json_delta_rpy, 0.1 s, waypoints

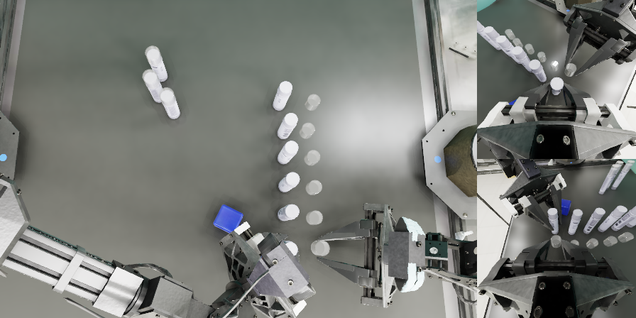R -155 -173 56, 7 85 -52, 100 -9 -2, 24. L -153 -107 52, 45 -61 -64, -80 -60 1, 21. Camera -137 -3 677, 21 -3 -98, 1 -100 4

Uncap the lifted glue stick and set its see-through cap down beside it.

{"right": {"position": {"x": 6.4, "y": -4.0, "z": -22.3}, "rotation": {"roll": -0.5, "pitch": -0.9, "yaw": 0.5}, "grip": 0.23}, "left": {"position": {"x": 2.6, "y": 4.3, "z": -18.7}, "rotation": {"roll": 0.8, "pitch": -0.3, "yaw": 0.3}, "grip": 0.25}}
